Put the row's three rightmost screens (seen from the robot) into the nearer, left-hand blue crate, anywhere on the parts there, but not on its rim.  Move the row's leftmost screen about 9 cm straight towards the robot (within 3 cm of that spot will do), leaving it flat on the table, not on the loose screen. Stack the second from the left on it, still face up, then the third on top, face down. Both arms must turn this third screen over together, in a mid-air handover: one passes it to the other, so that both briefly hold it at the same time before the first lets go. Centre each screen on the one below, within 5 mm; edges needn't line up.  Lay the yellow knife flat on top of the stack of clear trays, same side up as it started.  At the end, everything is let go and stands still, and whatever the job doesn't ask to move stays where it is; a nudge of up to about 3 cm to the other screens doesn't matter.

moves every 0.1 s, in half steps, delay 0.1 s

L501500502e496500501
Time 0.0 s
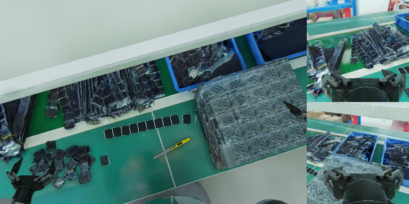C576 R604712309454558567581498558102e633676170 L406751264500559581600503498102e441700120

L505500505500504500500e485498501
L510500511500508500500e470494503
L512500517500510500500e455490506
L517502523498514501500e440488510
L523504526498518501500e426484515
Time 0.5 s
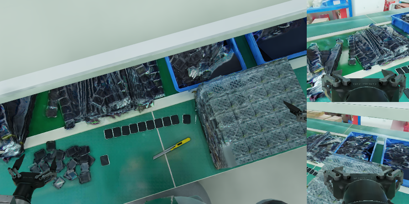C576 R604712309454558567581498558102e633676170 L408751267505559581600503492102e434699121

L526506527496520501500e417478521
L530508530496522501500e407472529
L534510531494524501500e400468538
L538514530493526502500e396462547
L541516528491528502500e393456559
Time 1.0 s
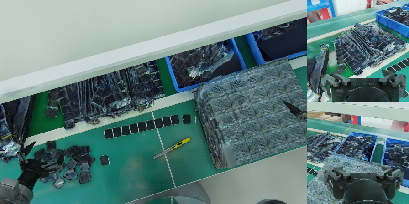C576 R604712309454558567581498558102e633676170 L416752275520562576596504472102e412692129

L545518527489530503500e392450571
L543522527488530505500e394446583
L548526522488530505500e401440596
L547530518486530505500e408434608
L548532516486532507500e418432620
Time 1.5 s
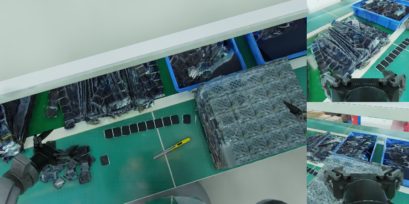C576 R604712309454558567581498558102e633676170 L429757281536569562585503447102e385679150

L544534513486530509500e430430629
L543536508483530510500e442428638
L542538506483530512500e457428646
L535538506484528515500e474428650
L536538505484526515500e490430652
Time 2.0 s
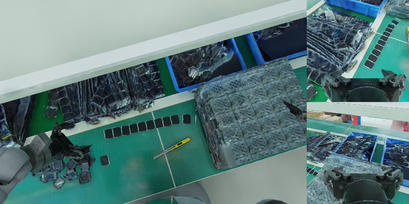C576 R604712309454558567581498558102e633676170 L441765284544580540567500426102e370660184

L526538502484526517500e507430650
L526538502486526517500e522438647
L522538503488524518500e536442642
L520538501487522520500e550446635
L516536504489522520500e560452628
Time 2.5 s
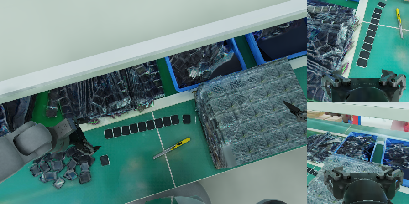C576 R604712309454558567581498558102e633676170 L449774285539590520549498413102e374644221

L516534504491522519500e567458617
L513530505493518519500e573464606
L513528505494518517500e576468594
L513526507496518516500e576474584
L508524508496514516500e575480572
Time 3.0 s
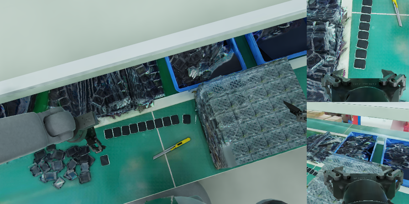C576 R604712309454558567581498558102e633676170 L454781286526596507532499405102e392634249

L509520506497512514500e570484560
L508516508499512512500e564488550
L506514508500510510500e554490540
L507510506500508508500e544494529
L503508505499506506500e532496520
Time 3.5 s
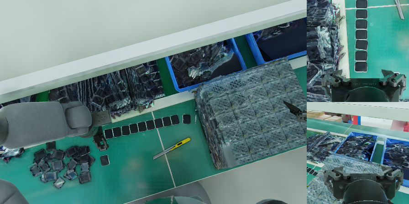C576 R604712309454558567581498558102e633676170 L456786288516599504522500402102e408630263

L501506502e520498513
Le507500506
hold
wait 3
L500504498500500500490
L500508498500500500490
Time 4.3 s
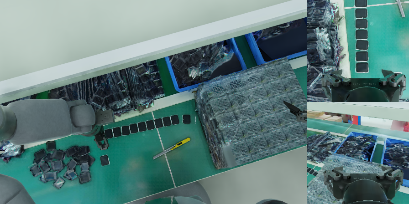C576 R604712309454558567581498558102e633676170 L457787288514599503520500402101e412630265

L500510498502500500477
L498512500502500500482
L499510498500500500488
L500510500500500500481
L500510502500500500483
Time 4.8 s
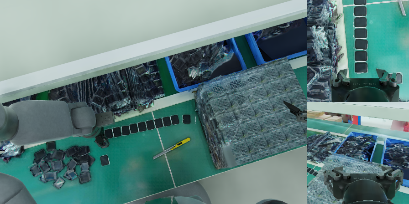C576 R604712309454558567581498558102e633676170 L456789288514599503521500402075e412632266

L500508500500500500488
L500506502500500500487
L500508502502500500489
L501508502502500500492
L502508499
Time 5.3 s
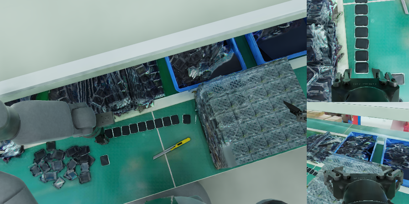C576 R604712309454558567581498558102e633676170 L456791288514599503521500402053e412633267

L502508500
L501508502
L501506502
L500500500
hold
L500498500
L500496500
hold
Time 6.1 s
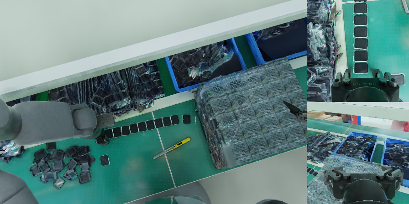C576 R604712309454558567581498558102e633676170 L456792287514599503521500402052e412634267

hold
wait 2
L499500504500500500495
L501502506500500500495
L501502506500500500474
L501500502498500500476
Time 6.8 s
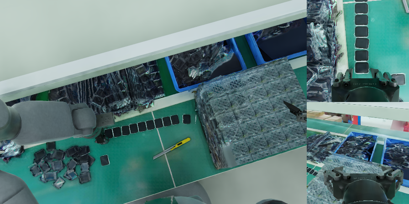C576 R604712309454558567581498558102e633676170 L456792288514599504521501402045e412634267

L502500500498500500483
L501500502500500500490
L504500501500500500490
L504500501500500500490
L504480501
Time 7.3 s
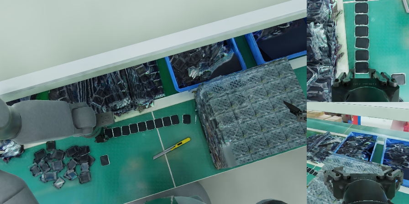C576 R604712309454558567581498558102e633676170 L456792288514599503521500402035e412634267

L502460500
L502468500
L502490499
L501500494
hold
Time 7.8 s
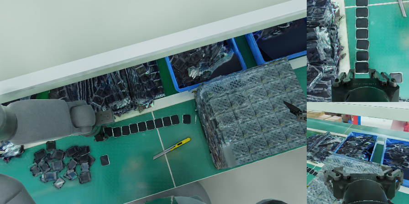C576 R604712309454558567581498558102e633676170 L456787288514599503521500402035e412630265

hold
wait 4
L509502480
L516502461
L523504438
L524504434
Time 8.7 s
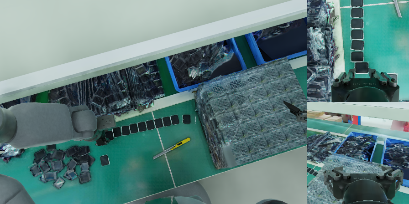C576 R604712309454558567581498558102e633676170 L458787283513599504521501402035e411630265

L523502440
L518504451
L515508463
L512508466
L510506476e512502509
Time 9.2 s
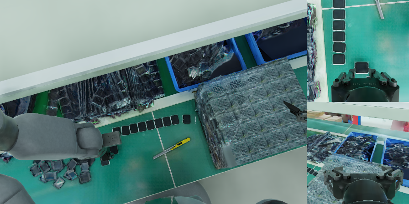C576 R604712309454558567581498558102e633676170 L462788271514599503521500402035e410632265

L507504481e514500510
L506504485
L503504486
L502508490
L501512494
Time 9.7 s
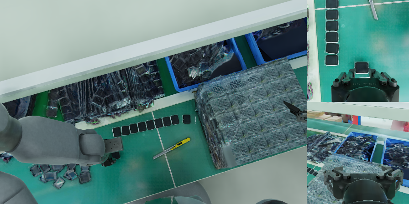C576 R604712309454558567581498558102e633676170 L464789267514599503521500402035e412633267

L500514498
L500510500
L500506502
hold
L499502504
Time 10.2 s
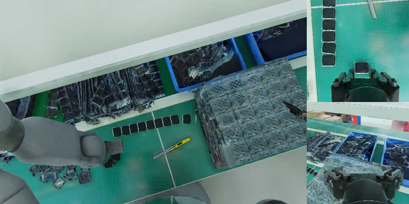C576 R604712309454558567581498558102e633676170 L464792266514599503521500402035e412635268

L499500504
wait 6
L501500502500498500514
L500500502500498500509
L500500502500500500506
L500500500
hold
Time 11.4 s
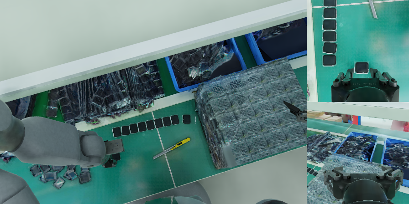C576 R604712309454558567581498558102e633676170 L464792266514599503522500402044e412635268

hold
L502488500500500500505
L501474502500500500505
L501474529500500500506
L503482556
L499490555
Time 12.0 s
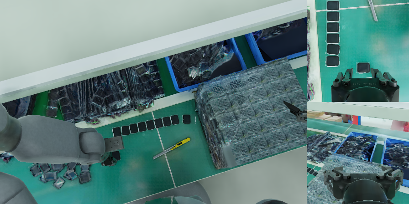C576 R604712309454558567581498558102e633676170 L464788270514599502521499402049e412631266

L498496551
L499502545
L500502551
L501502539
L502500525
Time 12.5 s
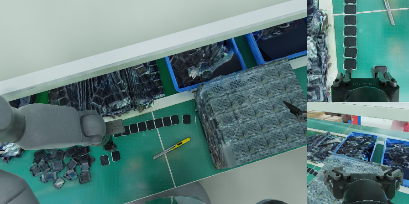C576 R604712309454558567581498558102e633676170 L464787282514599503521500402050e415630267

L503500521
L502502519
L502502519
L503500515
L503500513
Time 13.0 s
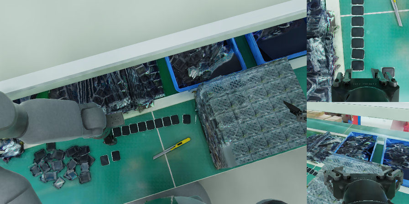C576 R604712309454558567581498558102e633676170 L464787287513599503522500402050e416631268

L503500513e492508500
L503502513e492510500
L502502509
L499500504
hold
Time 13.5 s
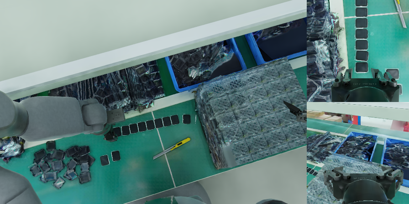C576 R604712309454558567581498558102e633676170 L465787290514599503521500402050e416632269

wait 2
L500516500
L500530500
L500526498
L500514500
L500510502
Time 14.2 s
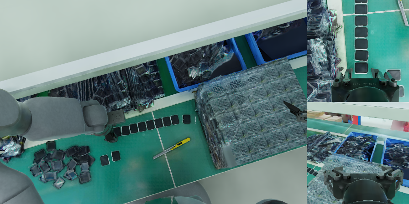C576 R604712309454558567581498558102e633676170 L464791289514599503522500402050e416635270

L500508500500500500496
L500506500
L502502500500500500475
L502502500500500500477e492506498
L502502500500500500483e492506498
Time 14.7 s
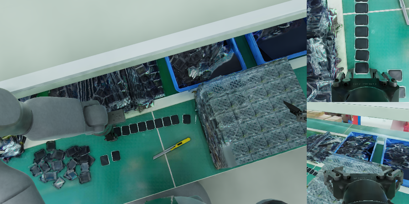C576 R604712309454558567581498558102e633676170 L464792290514599503521500402038e416636270

L500502500500500500490
L500502500500500500490
L500502500500500500490
L500480500
L500460500
L502468500
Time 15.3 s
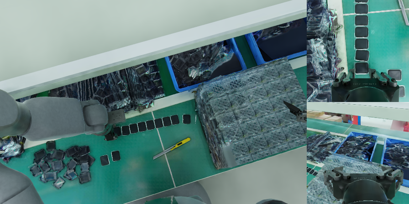C576 R604712309454558567581498558102e633676170 L464790290513599503521500402035e415635269

L503490497
L501502494
L501502496
L501500496
hold
hold
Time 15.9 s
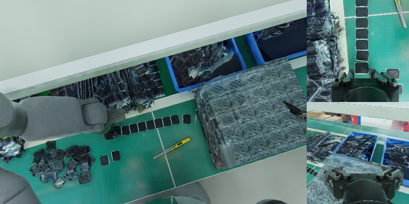C576 R604712309454558567581498558102e633676170 L465787290513599503521500402035e414632268

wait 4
L499502479
L500502457
L500502432
L501500428
L501502436
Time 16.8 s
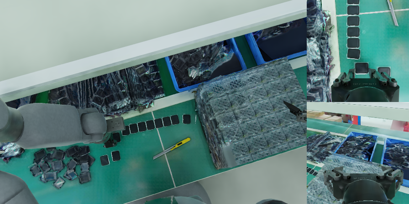C576 R604712309454558567581498558102e633676170 L464787281513599504522501402035e413632267

L502504447e506496501
L500506457e509496504
L501506463
L500506473
L501504478
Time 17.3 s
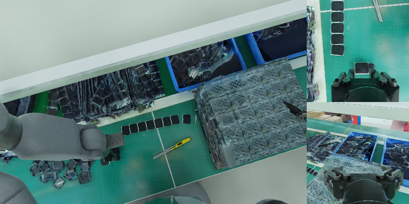C576 R604712309454558567581498558102e633676170 L464788271513599503521500402035e412632266

L500504482
L501504486
L502508490
L501512494
L501514494
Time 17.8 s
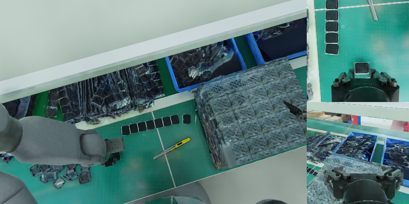C576 R604712309454558567581498558102e633676170 L464789267513599503521500402035e412633267

L500512498
L500506500
hold
hold
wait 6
L500500500500500498514
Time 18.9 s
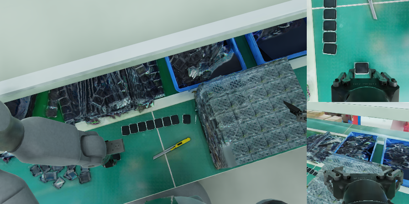C576 R604712309454558567581498558102e633676170 L465791266513599503521500402035e412635267

L500500500500500498508
L498500500500498500506
hold
hold
hold
